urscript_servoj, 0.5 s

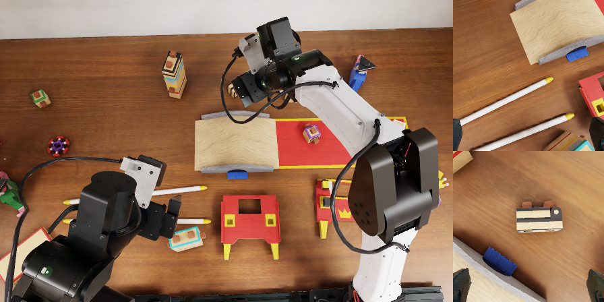R joints 20 122 100 -35 -6 -12, 503 -47 128, 46 28 -84, 54 -84 2, 84. L joints -24 44 43 -49 -1 -3, 218 158 198, 59 -25 -77, -36 -93 3, 92. Camera 66 30 793, 36 -1 -93, -3 -100 0
servoj([0.3501, 2.1234, 1.7451, -0.6189, -0.1022, -0.2077]) # right
rq_move(26) # right
servoj([-0.4263, 0.7617, 0.7542, -0.8498, -0.0133, -0.0460]) # left
rq_move(4) # left

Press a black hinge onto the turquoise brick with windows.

servoj([0.3305, 2.3994, 1.9673, -0.6282, -0.1376, -0.2593]) # right
rq_move(23) # right
servoj([-0.4262, 0.7415, 0.7334, -0.8342, -0.0279, -0.0106]) # left
rq_move(0) # left
